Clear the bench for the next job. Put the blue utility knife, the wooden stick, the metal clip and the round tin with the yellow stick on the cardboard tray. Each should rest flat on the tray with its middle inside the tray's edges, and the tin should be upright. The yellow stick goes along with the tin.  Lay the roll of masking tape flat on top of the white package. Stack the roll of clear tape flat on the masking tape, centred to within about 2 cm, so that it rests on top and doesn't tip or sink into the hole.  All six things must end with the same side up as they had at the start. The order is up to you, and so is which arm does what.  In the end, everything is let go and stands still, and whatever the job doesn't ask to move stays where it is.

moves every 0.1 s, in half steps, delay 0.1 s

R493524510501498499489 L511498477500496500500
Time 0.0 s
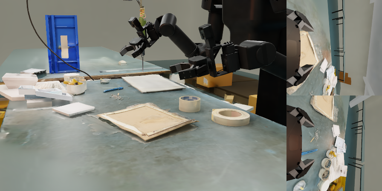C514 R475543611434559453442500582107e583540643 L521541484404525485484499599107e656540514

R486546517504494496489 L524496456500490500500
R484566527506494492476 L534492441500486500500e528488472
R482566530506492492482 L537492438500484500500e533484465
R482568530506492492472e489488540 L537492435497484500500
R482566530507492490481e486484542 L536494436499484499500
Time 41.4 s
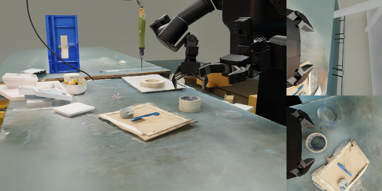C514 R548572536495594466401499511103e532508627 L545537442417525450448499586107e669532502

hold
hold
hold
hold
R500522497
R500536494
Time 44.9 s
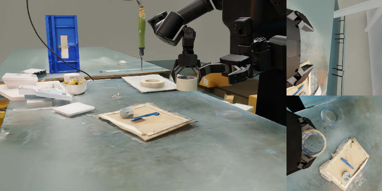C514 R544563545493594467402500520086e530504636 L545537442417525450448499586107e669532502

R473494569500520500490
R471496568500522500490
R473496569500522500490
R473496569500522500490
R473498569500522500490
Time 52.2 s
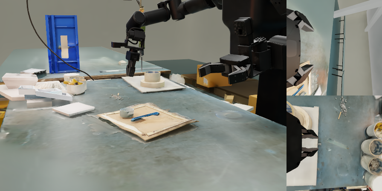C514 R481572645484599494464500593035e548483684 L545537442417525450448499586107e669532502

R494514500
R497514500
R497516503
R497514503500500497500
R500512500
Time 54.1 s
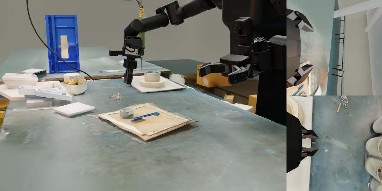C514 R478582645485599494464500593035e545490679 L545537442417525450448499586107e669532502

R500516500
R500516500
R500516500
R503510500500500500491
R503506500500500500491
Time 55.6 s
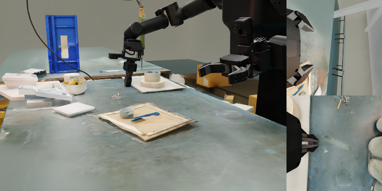C514 R477586645485599495464500593011e544491678 L545537442417525450448499586107e669532502

hold
hold
R490474496
R482448493
R475434472
R478436457
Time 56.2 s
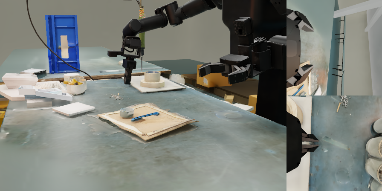C514 R476579643486599496465499593011e543490676 L545537442417525450448499586107e669532502

R490456439497498503490
R497470432
R507484428497494500490
R509488426497494500490
R512492426
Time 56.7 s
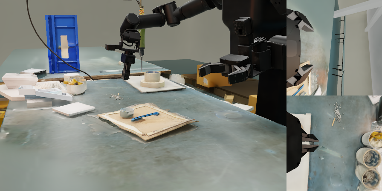C514 R477572628486599495462500593011e540491672 L545537442417525450448499586107e669532502

R514496427499496501490
R516498428499494501490
R516498428
R516498428500494500490
R516498428500494500490
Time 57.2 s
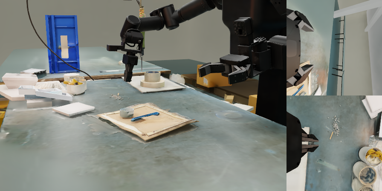C514 R481572610486599495459499591011e537495666 L545537442417525450448499586107e669532502

R514496427497494500490
R514496427
R513496428499496501490
R514496427499494501490
R517496427499494501490
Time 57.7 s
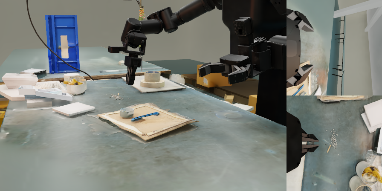C514 R485572593486599494455500590011e534499657 L545537442417525450448499586107e669532502

R516494428500494500490
R514496427
R512496426497496500490
R514496429497496500490
R513496431500496500490
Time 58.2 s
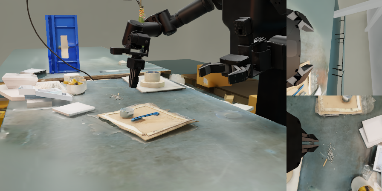C514 R489572575487599493452500588011e531503646 L545537442417525450448499586107e669532502

R514496429500494500490
R516496428
R514496429499496501490
R514496429
R513496431500496500490
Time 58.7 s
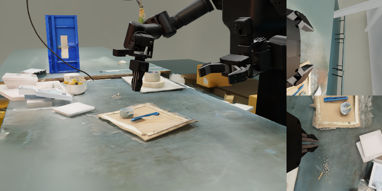C514 R493572558487599492449500586011e530504633 L545537442417525450448499586107e669532502

R514496429500494500490
R513494428
R512494429499496501490
R513496431
R513498431500496500490
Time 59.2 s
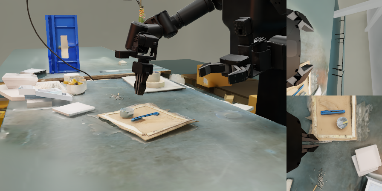C514 R497572541487599492445500584011e530503618 L545537442417525450448499586107e669532502

R514502429e500476435
R513504431499496501490e503474435
R504500462
R503510469
R503518469500500500490
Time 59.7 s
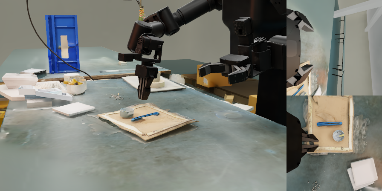C514 R500574528487599491444500583011e531500605 L545537442417525450448499586107e669532502

R509518463
R501510479
R499512490
R499516496
R500516497
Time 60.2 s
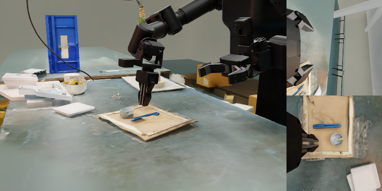C514 R501579523487599491443500582011e533500599 L545537442417525450448499586107e669532502

R500514497e499490493
R500514497e499490493
R494510500501498501490
R496508499
R499508499
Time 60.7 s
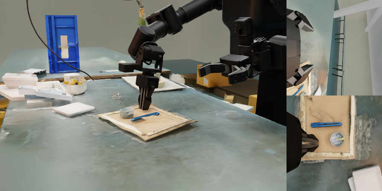C514 R501583523488599491443500582011e533499597 L545537442417525450448499586107e669532502

R500504497500500500514
R500500497500500500514
R500498497499500501512
hold
hold
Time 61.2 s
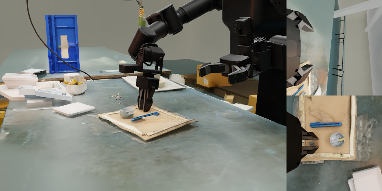C514 R502583522487599491442500582024e533499596 L545537442417525450448499586107e669532502

hold
hold
hold
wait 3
R499474504
R499446510
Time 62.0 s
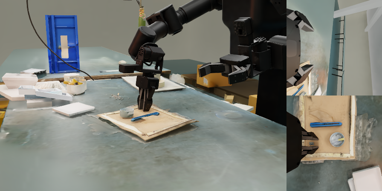C514 R501582523487599492443499582024e532499599 L545537442417525450448499586107e669532502

R490442527497494500500
R481450544496486504500
R472468559496484507500
R473476561493480507500
R473484564493478507500
